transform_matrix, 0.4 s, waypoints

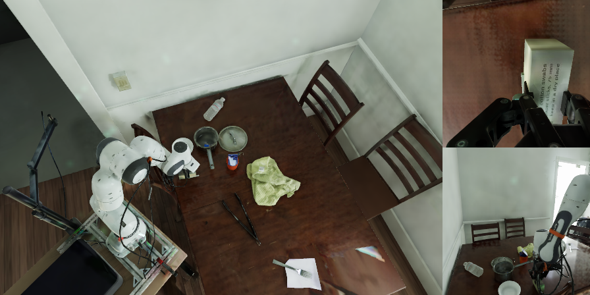R 429 0 52, -1 1 -100, 63 78 0, 31. Camera 60 -588 1692, 34 29 -89, 64 -76 0
matrix: -0.777 0.630 -0.013 0.429 0.630 0.777 0.009 0.000 0.016 -0.001 -1.000 0.052; gripper: 0.031

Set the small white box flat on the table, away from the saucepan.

matrix: -0.771 0.637 -0.006 0.425 0.637 0.771 -0.007 -0.003 0.000 -0.009 -1.000 0.039; gripper: 0.000
